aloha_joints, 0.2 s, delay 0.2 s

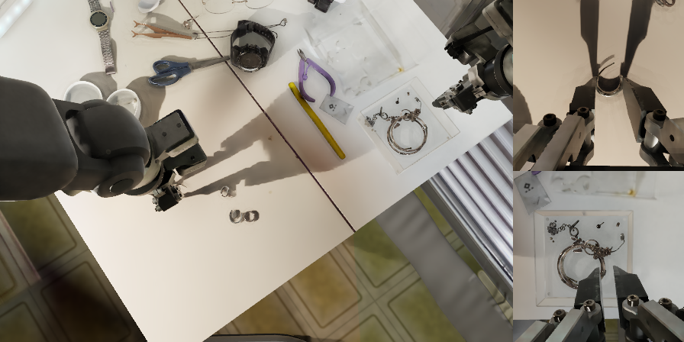R joints -98 -58 26 97 108 -21 -26, 492 -337 99, 18 15 -97, 64 -77 0, 13. L joints -63 -72 120 -116 -116 23 -6, 373 75 12, 10 -18 -98, -87 -48 0, 23. Camera 160 0 866, 27 -6 -96, -2 -100 6
[-1.095, -1.249, 2.092, -2.031, -2.017, 0.394, -0.109, 0.26, -1.710, -1.007, 0.460, 1.696, 1.881, -0.364, -0.457, 0.15]

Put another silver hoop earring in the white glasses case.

[-1.148, -1.235, 2.084, -2.048, -2.031, 0.425, -0.084, 0.00, -1.710, -1.007, 0.460, 1.696, 1.881, -0.364, -0.457, 0.16]
